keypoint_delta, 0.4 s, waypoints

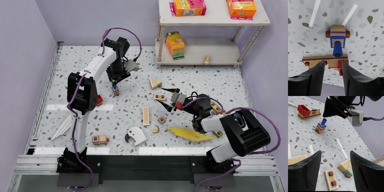R 83 795 459, -91 -7 40, 38 -50 78, 54. L -158 860 569, 0 100 2, 45 2 -89, 34. Camera 961, 0 87 49, 100 -1 0

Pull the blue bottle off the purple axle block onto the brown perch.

R500500500502498503498503496 L508517501499499500503501492
